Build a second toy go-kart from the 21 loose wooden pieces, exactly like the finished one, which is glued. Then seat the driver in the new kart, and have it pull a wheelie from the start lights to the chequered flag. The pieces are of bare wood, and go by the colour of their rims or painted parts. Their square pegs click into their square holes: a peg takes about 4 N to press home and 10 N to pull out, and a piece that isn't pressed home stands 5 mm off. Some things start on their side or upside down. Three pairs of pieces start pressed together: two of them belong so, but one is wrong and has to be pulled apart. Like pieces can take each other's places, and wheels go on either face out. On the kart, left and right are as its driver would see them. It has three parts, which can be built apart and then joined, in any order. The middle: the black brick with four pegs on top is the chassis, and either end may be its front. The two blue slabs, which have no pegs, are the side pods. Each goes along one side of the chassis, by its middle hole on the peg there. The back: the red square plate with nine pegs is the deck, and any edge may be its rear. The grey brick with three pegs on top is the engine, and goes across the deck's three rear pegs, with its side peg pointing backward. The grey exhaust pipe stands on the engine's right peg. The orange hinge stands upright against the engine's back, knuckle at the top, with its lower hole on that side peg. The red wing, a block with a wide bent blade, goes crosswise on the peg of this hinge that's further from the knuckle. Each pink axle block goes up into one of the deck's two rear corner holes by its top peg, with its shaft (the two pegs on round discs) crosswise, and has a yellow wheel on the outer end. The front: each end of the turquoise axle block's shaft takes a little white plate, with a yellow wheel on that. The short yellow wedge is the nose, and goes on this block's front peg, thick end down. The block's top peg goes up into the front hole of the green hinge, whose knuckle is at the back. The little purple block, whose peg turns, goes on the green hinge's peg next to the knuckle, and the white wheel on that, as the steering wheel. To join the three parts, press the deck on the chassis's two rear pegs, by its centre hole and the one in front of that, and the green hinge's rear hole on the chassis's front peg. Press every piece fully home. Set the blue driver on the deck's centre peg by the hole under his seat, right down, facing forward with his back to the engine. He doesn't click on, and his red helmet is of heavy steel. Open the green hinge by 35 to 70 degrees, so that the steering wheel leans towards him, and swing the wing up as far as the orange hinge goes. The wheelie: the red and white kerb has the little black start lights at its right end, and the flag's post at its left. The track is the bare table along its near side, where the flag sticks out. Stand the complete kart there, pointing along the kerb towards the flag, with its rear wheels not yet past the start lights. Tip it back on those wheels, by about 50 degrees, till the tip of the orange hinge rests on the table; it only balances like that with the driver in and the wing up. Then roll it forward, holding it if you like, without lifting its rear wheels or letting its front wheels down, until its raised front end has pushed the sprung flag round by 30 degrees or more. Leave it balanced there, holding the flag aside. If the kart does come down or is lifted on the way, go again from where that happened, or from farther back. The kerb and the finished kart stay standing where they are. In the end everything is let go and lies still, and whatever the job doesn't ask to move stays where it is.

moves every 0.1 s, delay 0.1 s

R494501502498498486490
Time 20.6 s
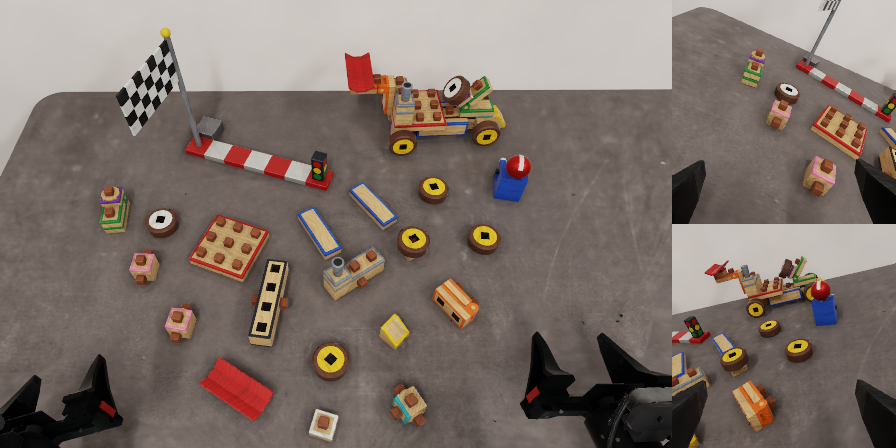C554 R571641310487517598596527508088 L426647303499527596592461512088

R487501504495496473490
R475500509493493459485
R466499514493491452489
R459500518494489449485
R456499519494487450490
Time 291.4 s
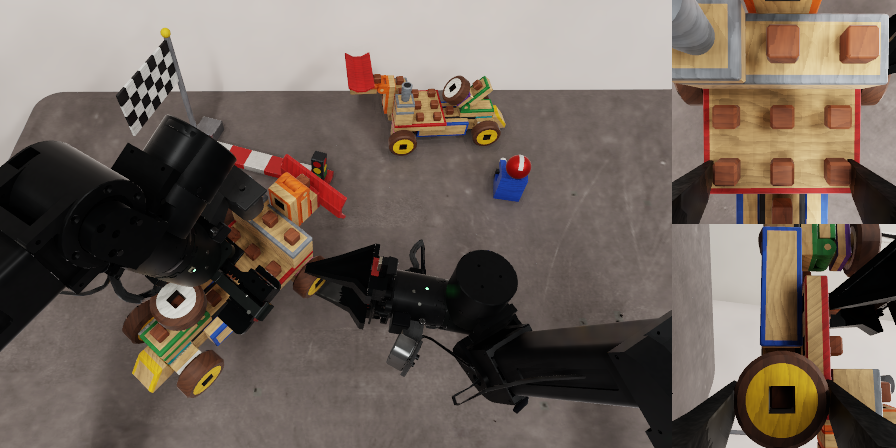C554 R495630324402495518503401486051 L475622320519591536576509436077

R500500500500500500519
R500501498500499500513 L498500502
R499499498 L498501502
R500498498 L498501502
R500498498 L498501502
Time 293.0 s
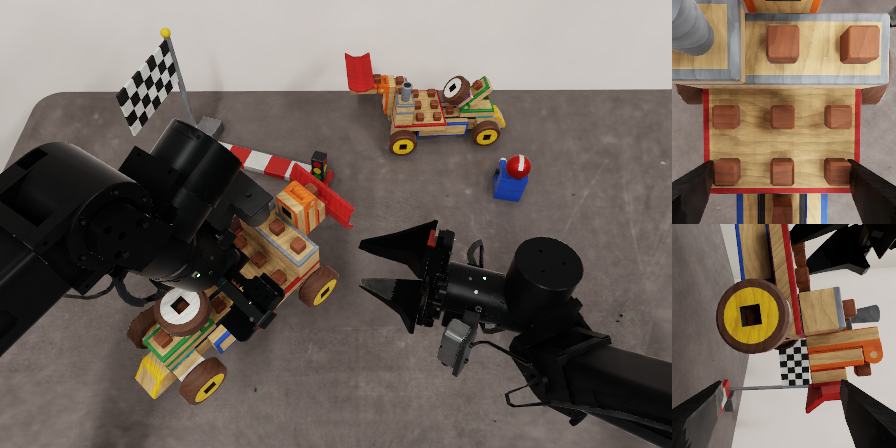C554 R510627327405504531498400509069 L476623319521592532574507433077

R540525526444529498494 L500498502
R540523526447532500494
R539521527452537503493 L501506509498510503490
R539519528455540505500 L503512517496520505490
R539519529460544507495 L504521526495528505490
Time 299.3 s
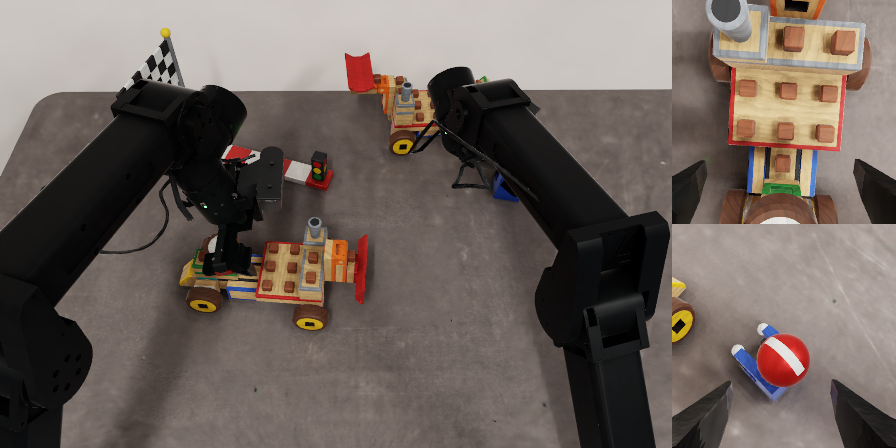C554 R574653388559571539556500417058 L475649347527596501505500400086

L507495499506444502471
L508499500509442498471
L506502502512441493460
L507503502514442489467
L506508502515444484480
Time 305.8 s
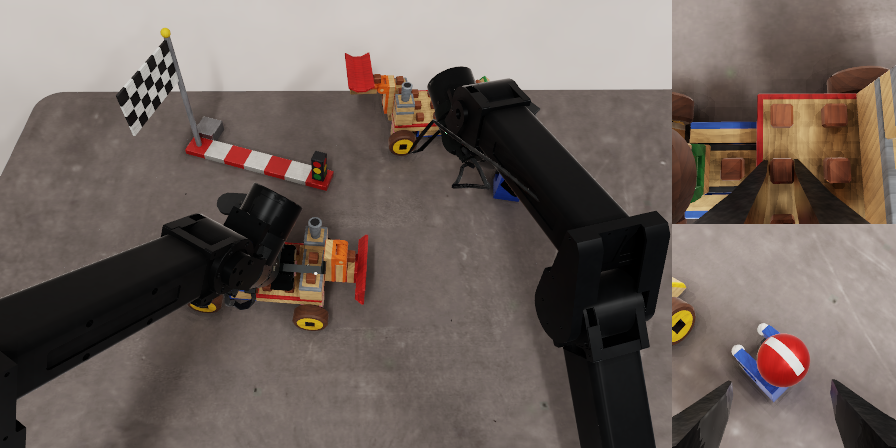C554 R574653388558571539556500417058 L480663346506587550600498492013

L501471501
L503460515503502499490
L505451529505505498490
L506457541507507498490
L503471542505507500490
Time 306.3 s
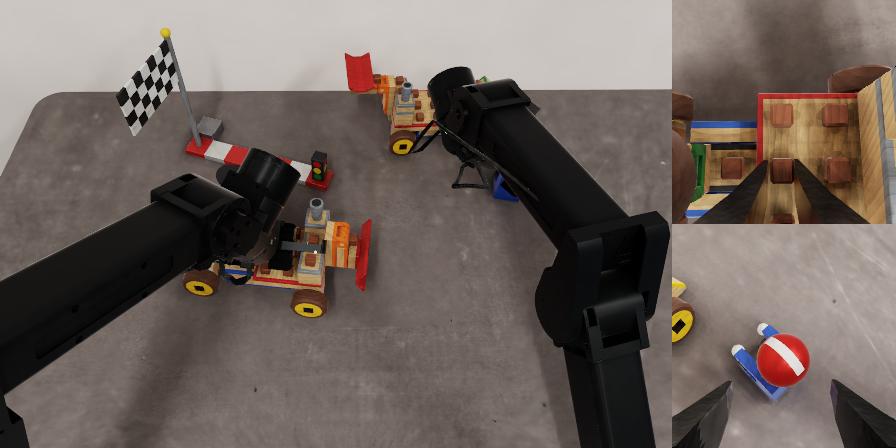C554 R574653388558571539556500417058 L480652350508588546599498487013

L502482531503506500490
L503486531503506499490
L506485537504507499490
L506485535506505498490
L504492532505505499490
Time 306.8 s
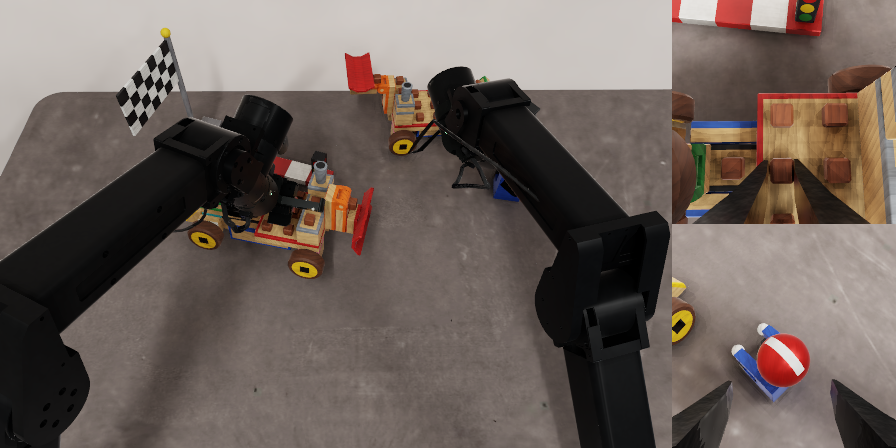C554 R574653388558571539556500417058 L481651364512589544597498478013

L505496531505506499490
L506498530505506498490
L504492520505504498490
L504492513505503497490
L504494510506502497490
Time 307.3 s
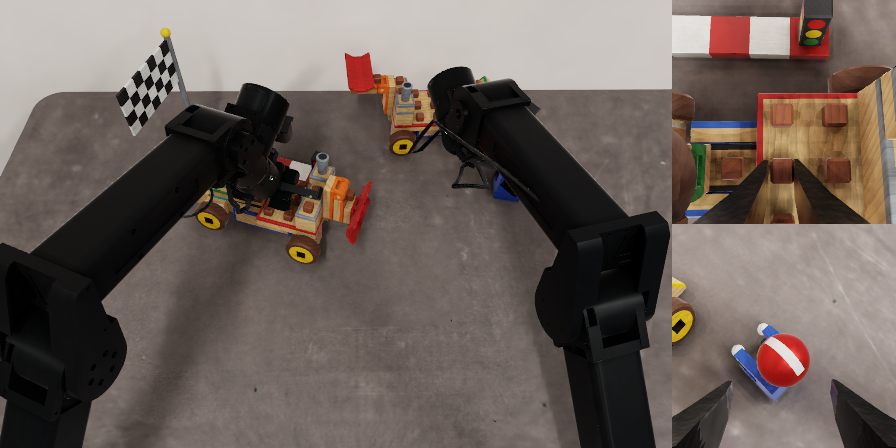C554 R574653388558571539556500417058 L481656374514589542595499469013

L505497511506501497490
L503496510505501498490
L504492511506501497490
L503490511506500497490
L503491509506500498490
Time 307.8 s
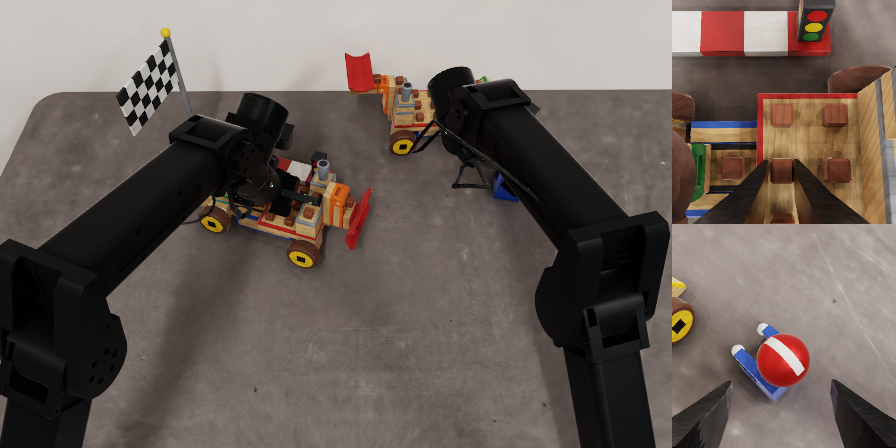C554 R574653388558571539556500417058 L481661375516589542595499468013

L504492509506500498490
L504492509505500497490
L504491509505500497490
L503490508505500498490
L503489507505499498490
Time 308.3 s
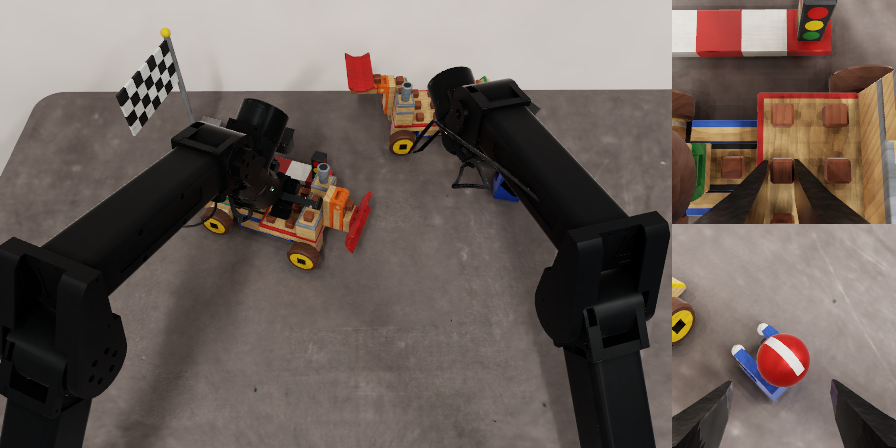C554 R574653388558571539556500417058 L481662376516589543594499467013

L502489506504499498490
L502489506504499498490
L503489506504500498490
L503490506503500498490
L502490505503500499490
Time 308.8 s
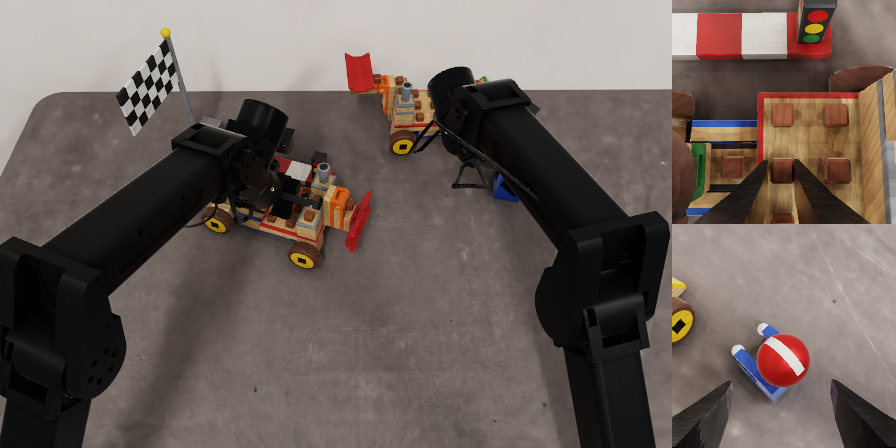C554 R574653388558571539556500417058 L481662376517588544594499467013

L501491504
L501494503
L501495502
L501495502
L501497501
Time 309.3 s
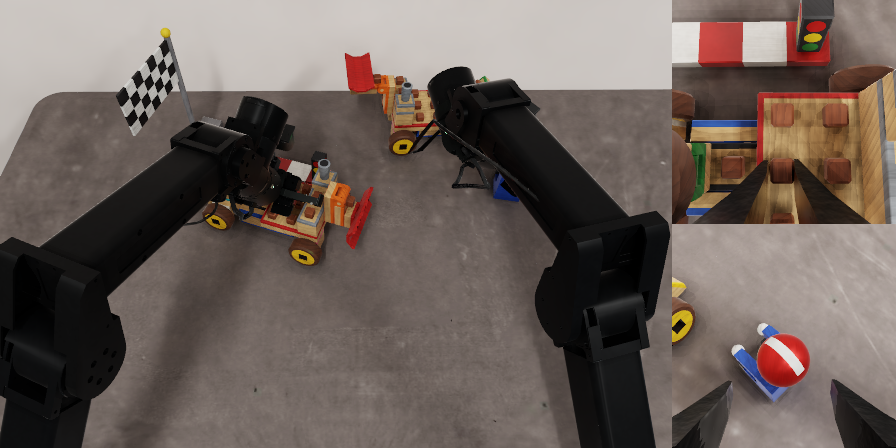C554 R574653388558571539556500417058 L482661377517587546594499467013

hold
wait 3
L500504499499499500490
L500507499
L500506499
L500507499498499501490
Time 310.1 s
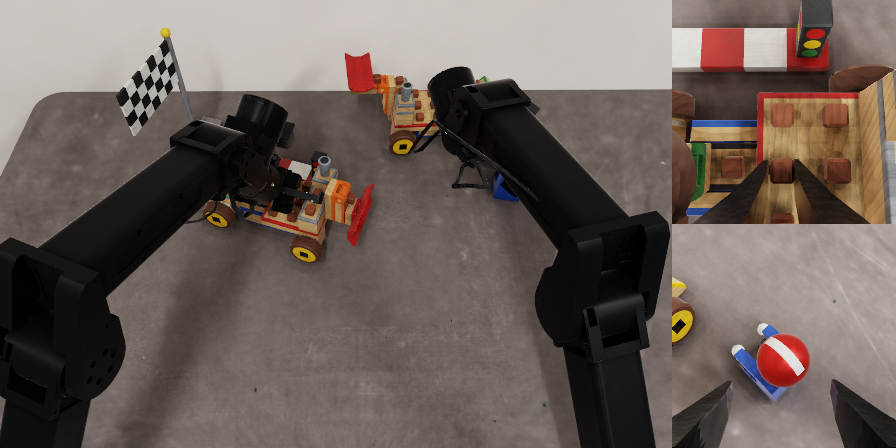C554 R574653388558571539556500417058 L482661377517587546595498468013

L500508499
L499508499
L499508499
L499508499
L499508499
L499508499
L499508499
L499508499
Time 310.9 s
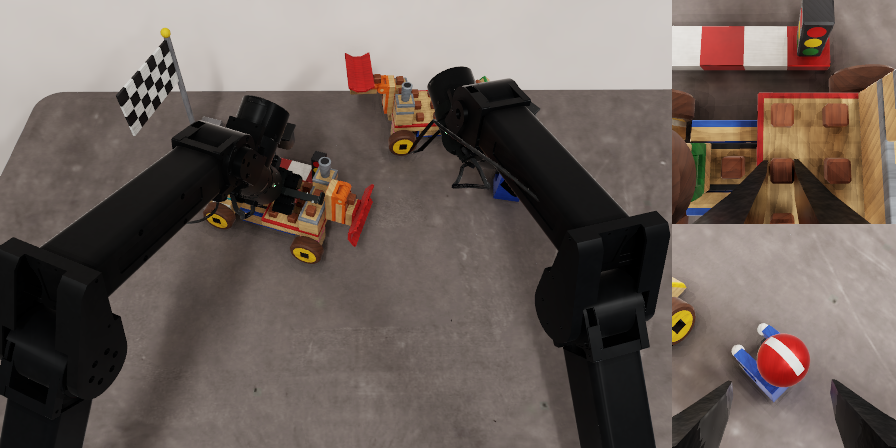C554 R574653388558571539556500417058 L482661377517587546595499468013

L499506499
L499503499
hold
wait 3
L500501499499500500515
L500501499499500500515
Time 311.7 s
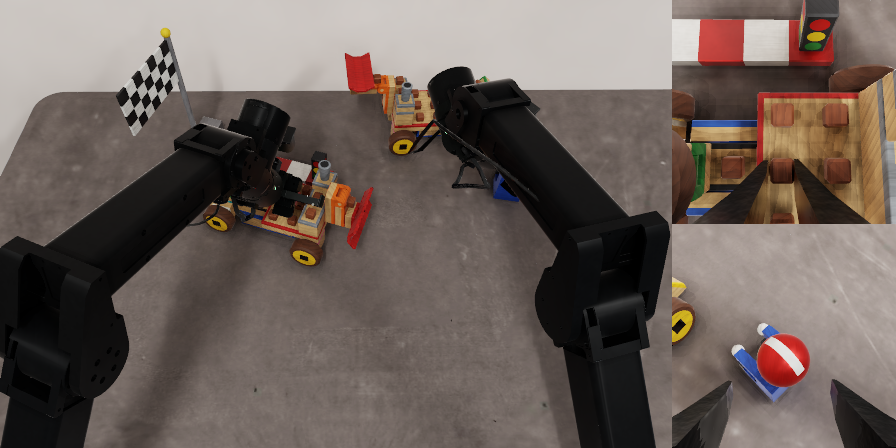C554 R574653388558571539556500417058 L482663377516588546595499468013

L500501499499500501512
L498505496
L498506495497500502500
L499506496
L500505498
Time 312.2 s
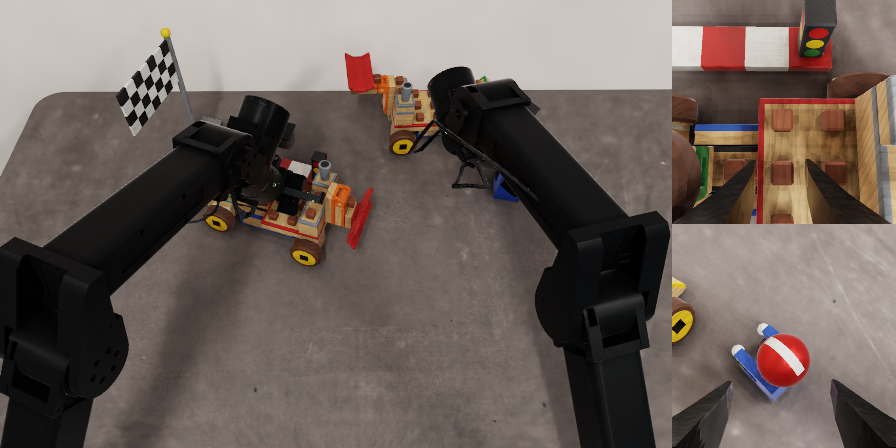C554 R574653388558571539556500417058 L482661378516587546595499469027

L500503499
hold
L499493496
L497486493
L495476488
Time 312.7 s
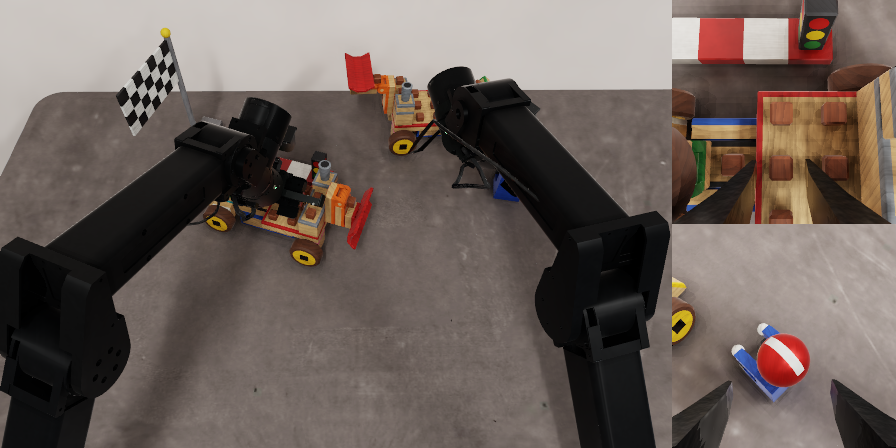C554 R574653388558571539556500417058 L482661377516588545595499469027

L494470485
L481464491503509496500
L468459497506519492500
L454468512515530489540
L450480521523538488540
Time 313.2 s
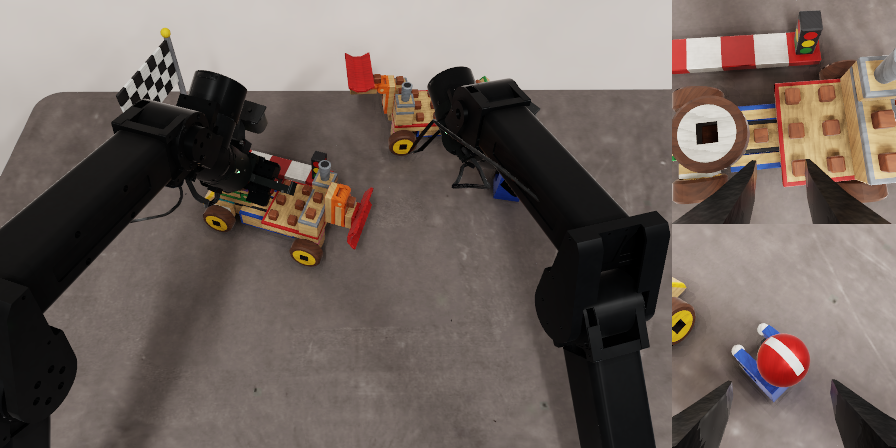C554 R574653388558571539556500417058 L475647372525586545591495460027

L474500517519529492527
L498510510511517496509
L512507503505509499500
L510502499502505499500
hold
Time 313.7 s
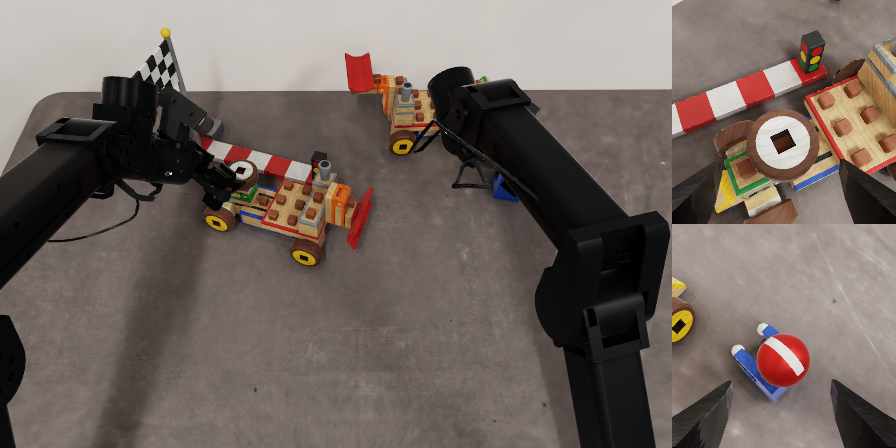C554 R574653388558571539556500417058 L463647379549572550572499431069

hold
hold
hold
hold
hold
hold
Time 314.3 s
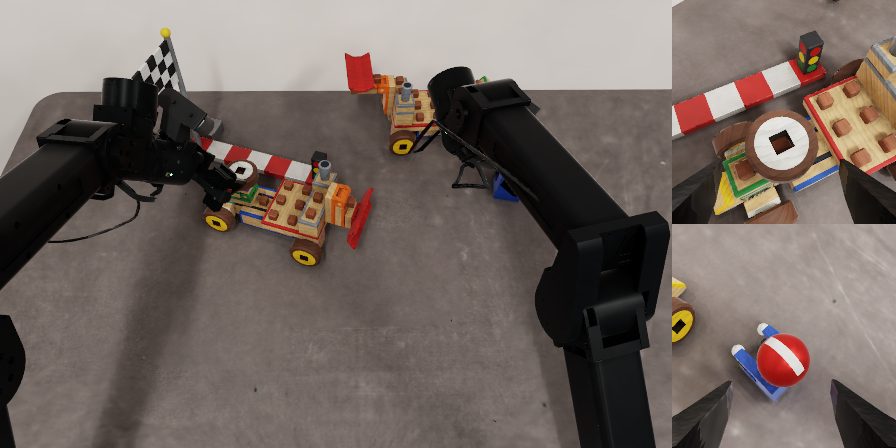C554 R574653388558571539556500417058 L463647379550571550572498430069

hold
hold
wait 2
L503506502501500499500
L506511504
L505509504501501499500
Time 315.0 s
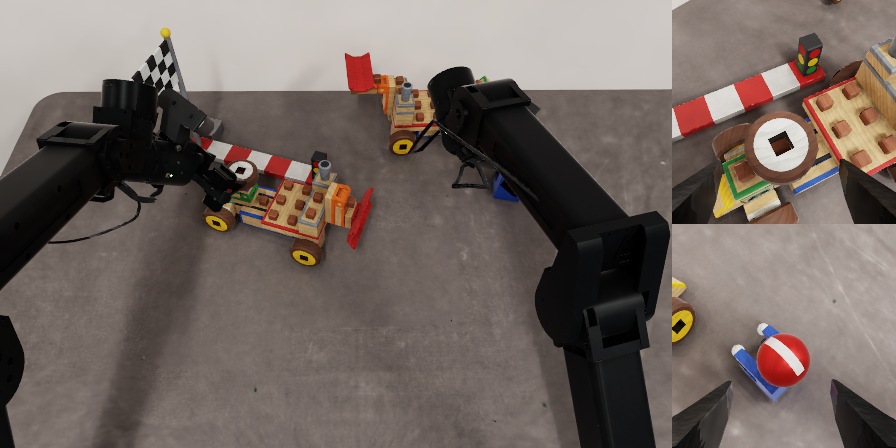C554 R574653388558571539556500417058 L463647379550570550572499430069

L507510504
L507510505
L508510505
L507508505
L506504505
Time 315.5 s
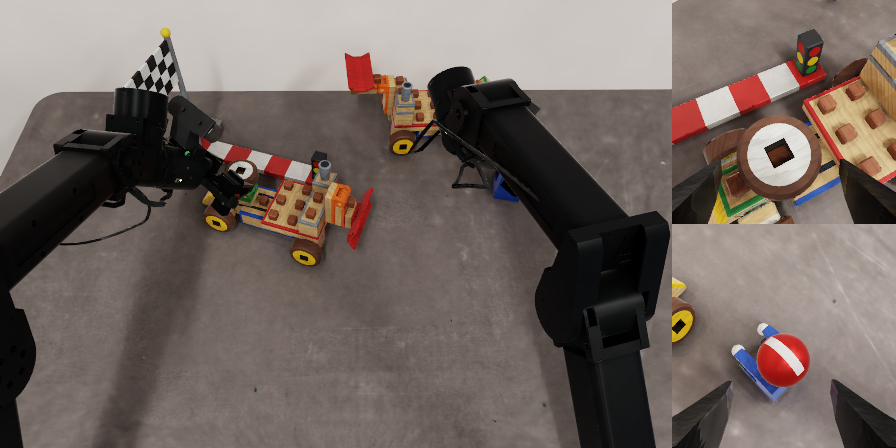C554 R574653388558571539556500417058 L465651381551570550571499429069

L505505505
L505506505
L504506505
L503504504
L502503503
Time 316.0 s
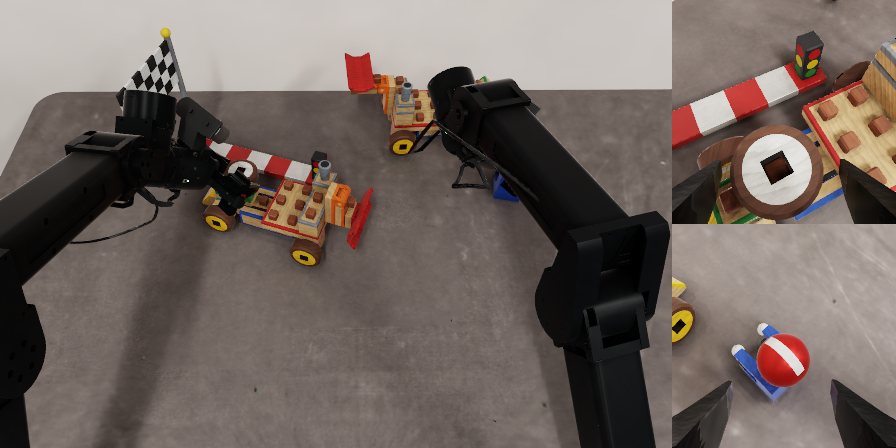C554 R574653388558571539556500417058 L467653382552569550570499429069

L502502502500499500490
L502502502499499501490
L501503502499499501495
L501504501
L500503500
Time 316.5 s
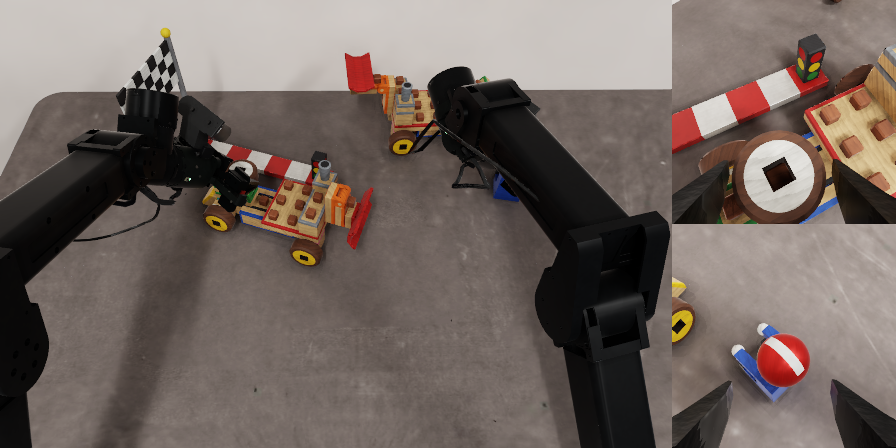C554 R574653388558571539556500417058 L467653383552569550570499429060

hold
L500501500500500500478
L500500500500500500478
L501500499500500500488
L501500500500500500488
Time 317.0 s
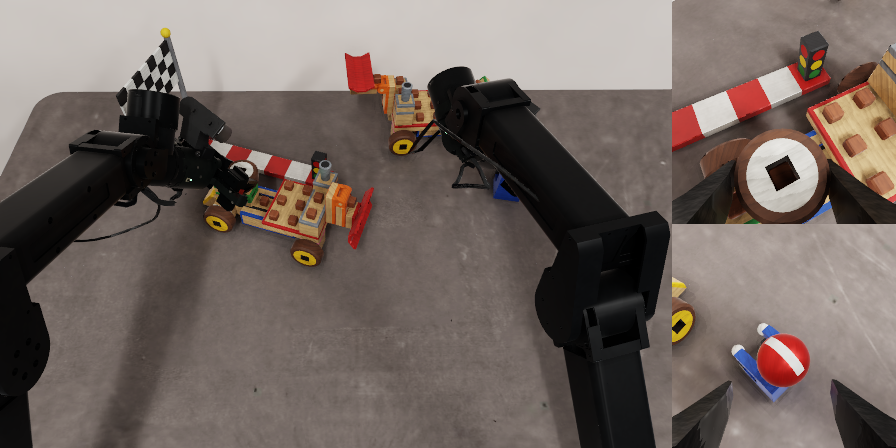C554 R574653388558571539556500417058 L468654383551570550571499430051

L501500500500500500488
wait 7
L501500499502500506490
L503500499505500513490
L503500498507500518490
L502500498507500519490
L501500499507500519490
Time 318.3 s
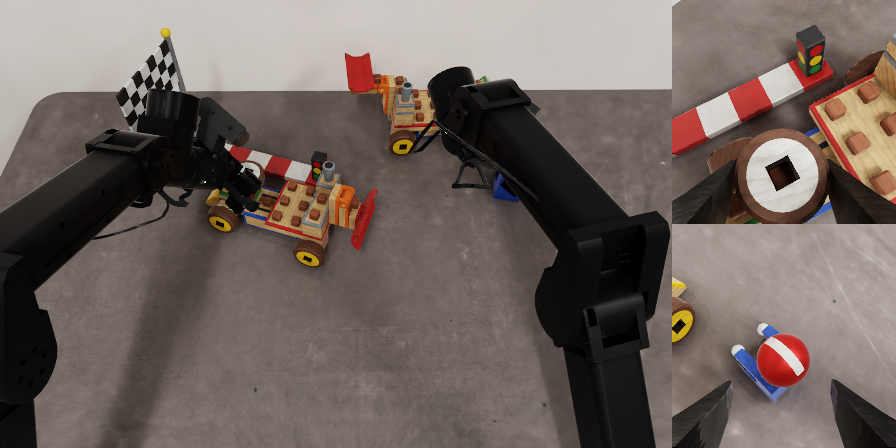C554 R574653388558571539556500417058 L470654383540574554570513430051

L501501498507500519490
L501501498507500519490
L500501499507500519490
L500502499507500519490
L500502499507500519490
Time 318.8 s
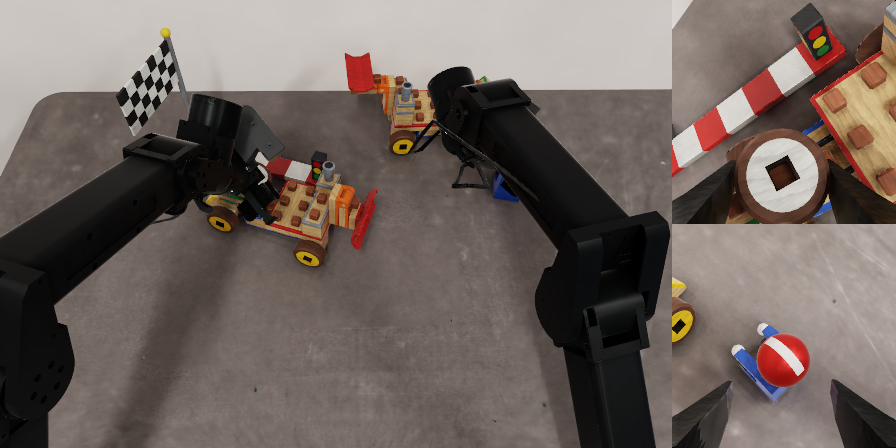C554 R574653388558571539556500417058 L472654382518577561561540432051

L501502499507500519490
L501503499507500519490
L500503499507500519490
L500503499507501519490
L499502500504500512490
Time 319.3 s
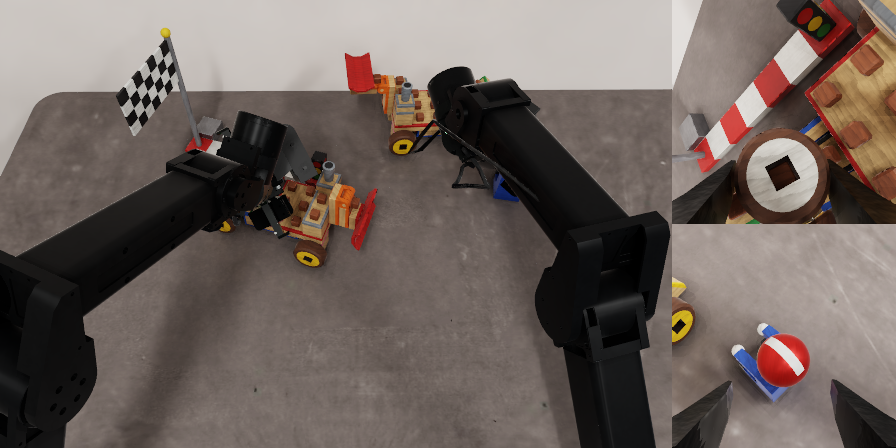C554 R574653388558571539556500417058 L474655381499573568547560436051

L497501501502500506490
L497501501
L496501501
L497500501
L497500501
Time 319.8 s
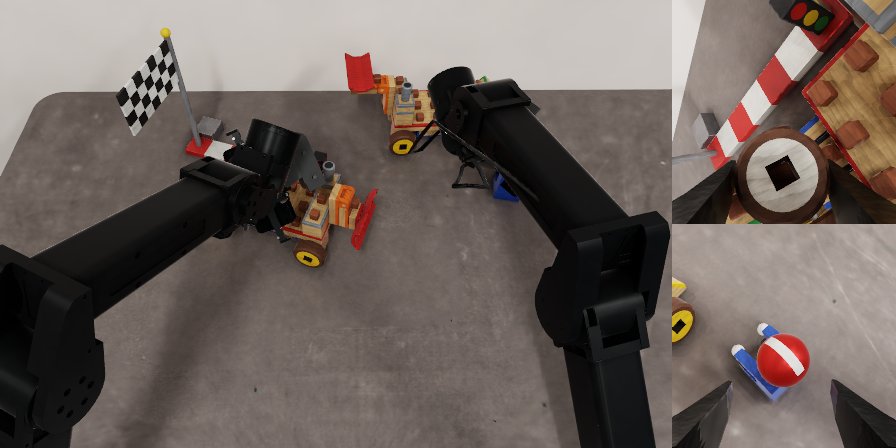C554 R574653388558571539556500417058 L475655381492571570540567437051

L497500501
L497500501
L498500501
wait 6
L501500500
hold
hold
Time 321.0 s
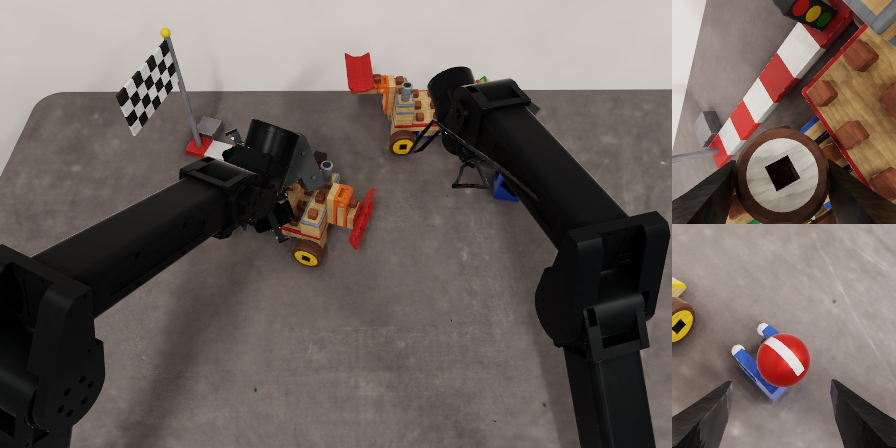C554 R574653388558571539556500417058 L474655381491570570539567438051

L501500500500501500519
L501500500500501499519
L502499500500501499513
L503500499
L502500499
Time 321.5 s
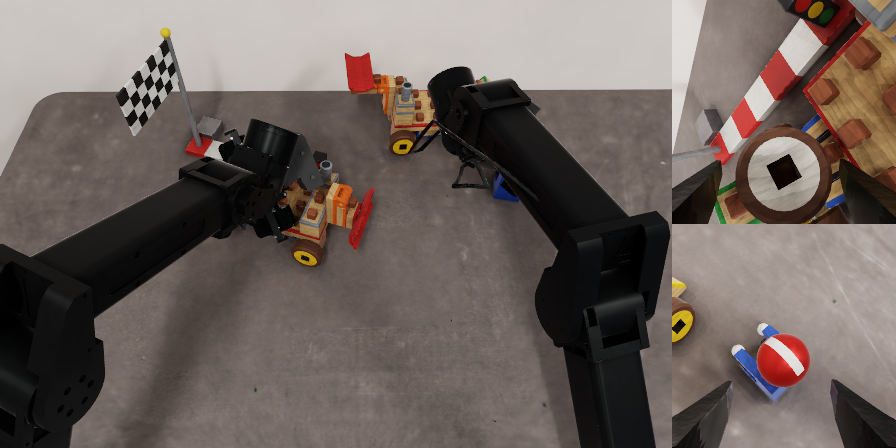C554 R574653388558571539556500417058 L474655381491570571539568438069

L502499499
L502499500
L501498500
L501498500
L501493494
L502488489
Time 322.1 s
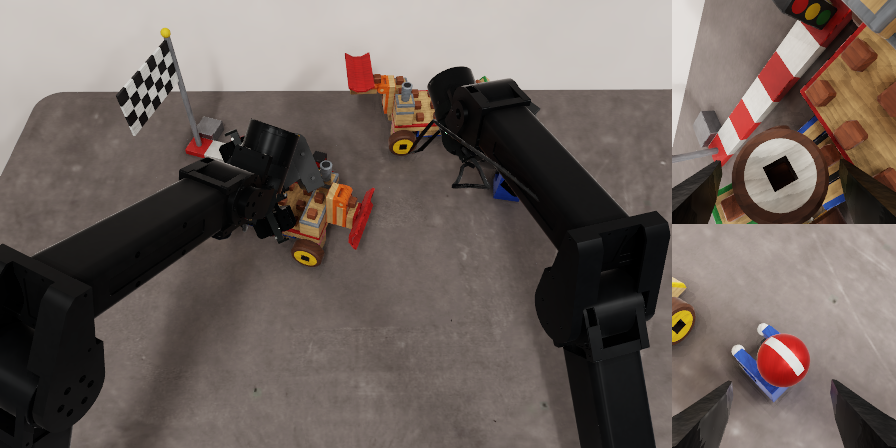C554 R574653388558571539556500417058 L474655381492571570539567437069

L502482484
L501482481
L500479477500498499500
L500477474501497498500
L513480466507493485500
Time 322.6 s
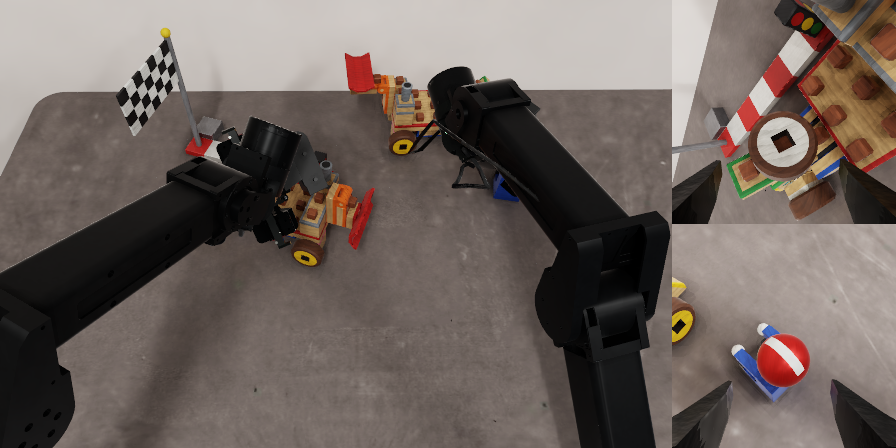C554 R574653388558571539556500417058 L476646372494570571540567438069

L524484459512489472500
L538494461515488461483
L543500468517488455483
L545509475515490452473
L547512479513492451481
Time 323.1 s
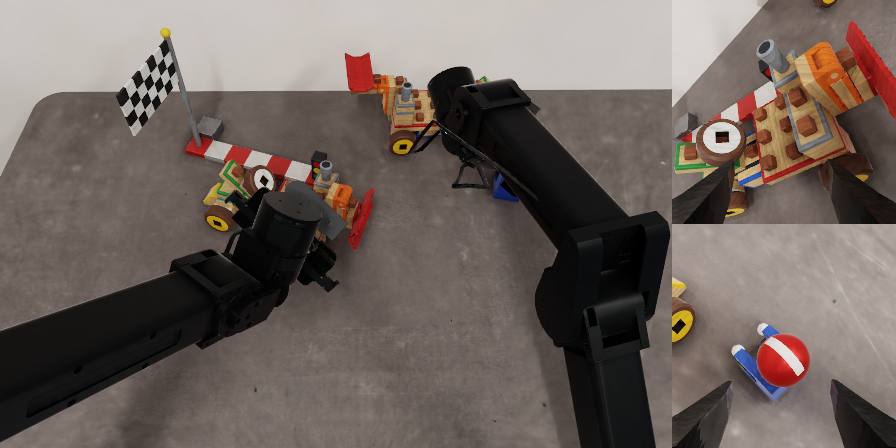C554 R574653388558571539556500417058 L491645353513553584575549457049

L544519492511494451490
L539528502508497453500
L523522510505498469500
L512510511503499484500
L504499508502499493500
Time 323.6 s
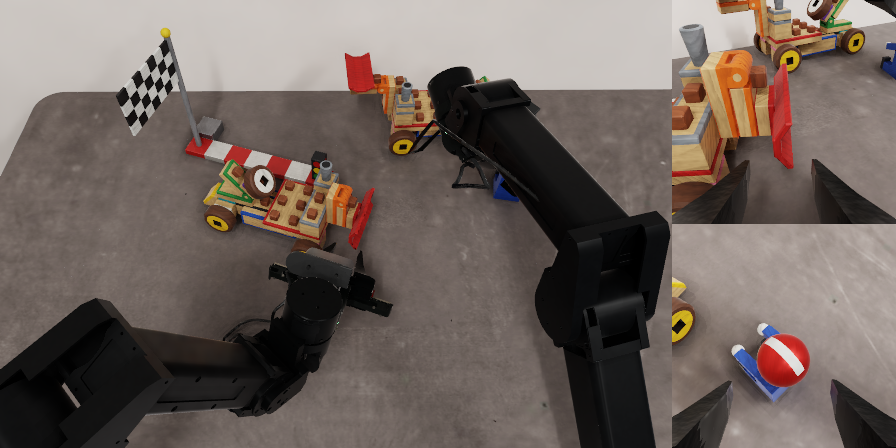C554 R574653388558571539556500417058 L509659351533527591594502466035

L500499505501499497500
L499500503
L498501502
L498500502
L498500502
L499501501
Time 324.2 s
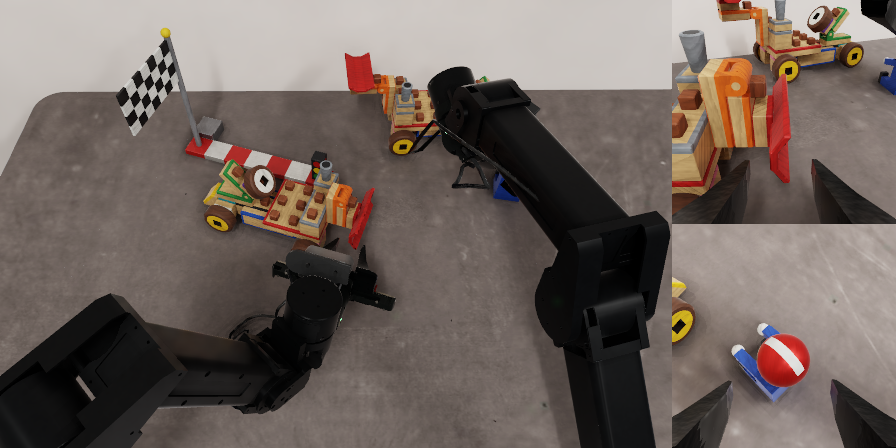C554 R574653388558571539556500417058 L509658353533524591594499466035

hold
hold
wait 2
L500502504
L501504507
L500504506
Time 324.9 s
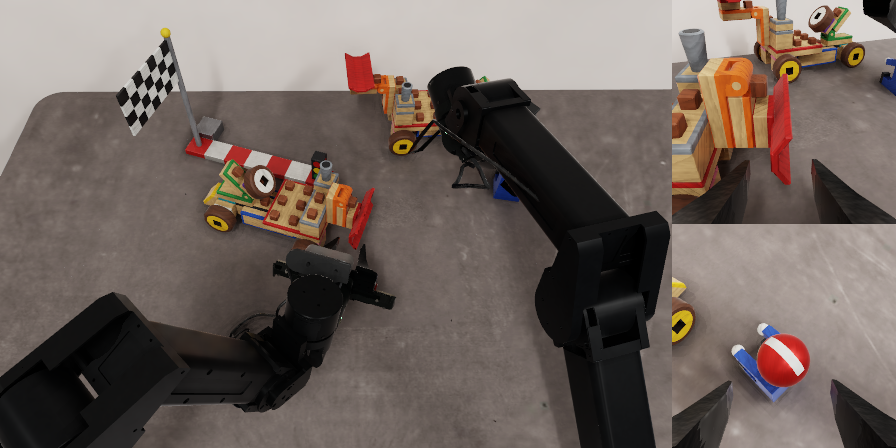C554 R574653388558571539556500417058 L509659354533524591594498467035

L501503505
L503501506
L503502507
L502502505
L501504504
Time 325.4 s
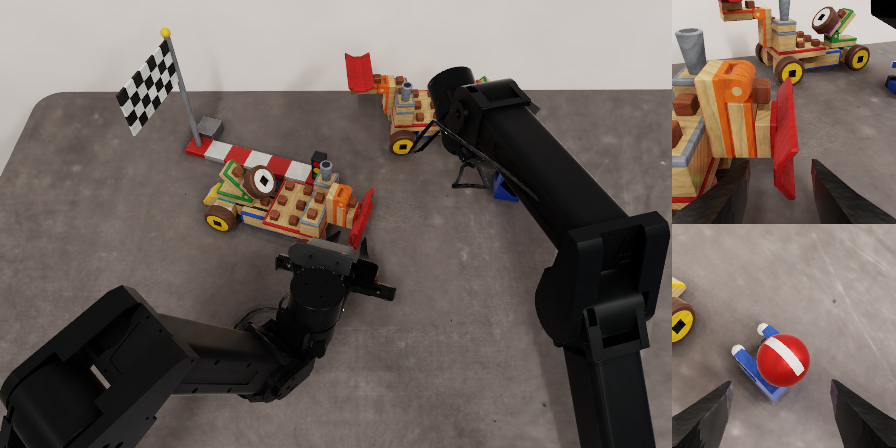C554 R574653388558571539556500417058 L510660357532523592594498467035

L502503504
L501503503
L501503501
L500503500500500501489
L500503500500500501489
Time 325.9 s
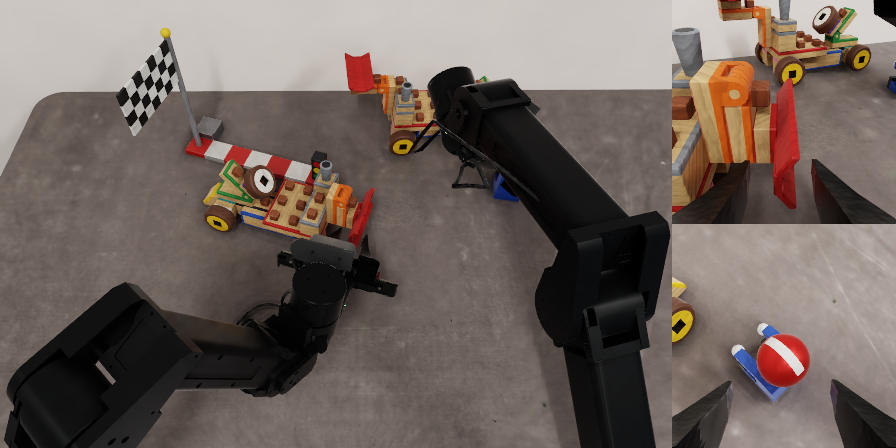C554 R574653388558571539556500417058 L510660358532524592594498467033

L500501500500500501494
hold
hold
hold
L500501500500500500475
L500500500500500500475
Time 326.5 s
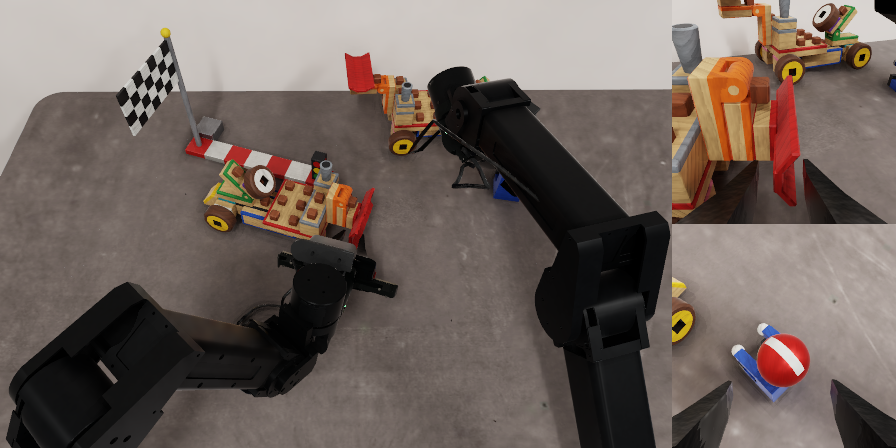C554 R574653388558571539556500417058 L510661358532524592594498467018

L500500500500500500489
L501500500500501500495
L501500500500501500495
L501500500500501500495
hold
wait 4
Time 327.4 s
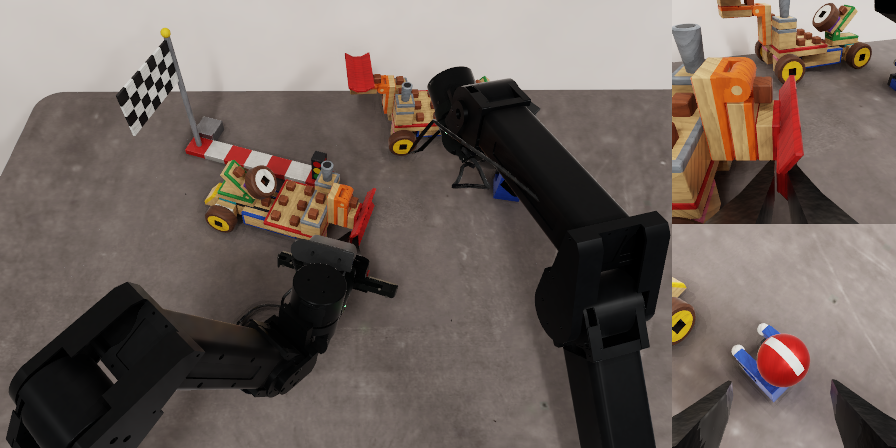C554 R574653388558571539556500417058 L510661358532524592594498467006

hold
L502498499497500493495
L505496498494500485495
L507495497492500480495
L507494497492499479495
L506493497491499479495
